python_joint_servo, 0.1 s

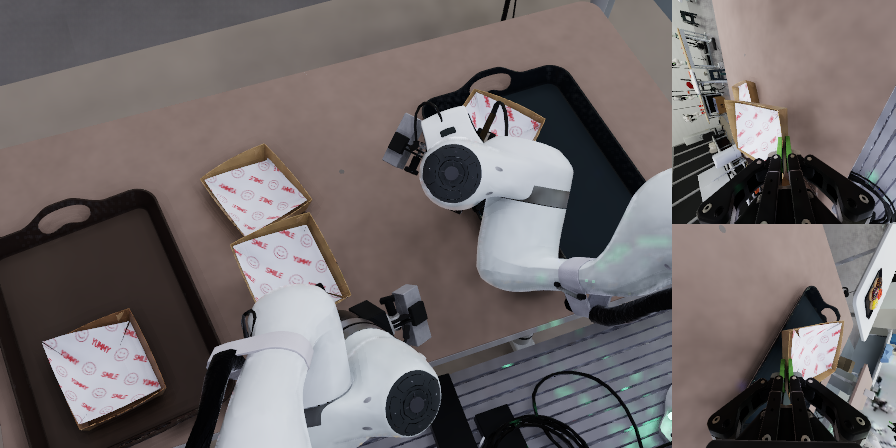R joints -31 -29 76 -142 -16 137 15, 418 -164 92, 45 -43 -78, 51 -60 62, 7. L joints -26 -43 -41 -173 35 151 -8, 273 155 87, 70 9 -71, -70 -10 -71, 7. Camera -222 307 1134, 50 -19 -84, -34 -94 1
right.servo_j([-0.537, -0.500, 1.325, -2.475, -0.278, 2.385, 0.256])
right.gripper.move(0.007)
left.servo_j([-0.451, -0.750, -0.708, -3.019, 0.619, 2.639, -0.143])
left.gripper.move(0.007)

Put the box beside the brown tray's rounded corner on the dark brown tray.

right.servo_j([-0.528, -0.514, 1.312, -2.454, -0.193, 2.238, 0.341])
left.servo_j([-0.481, -0.763, -0.681, -3.016, 0.602, 2.612, -0.115])
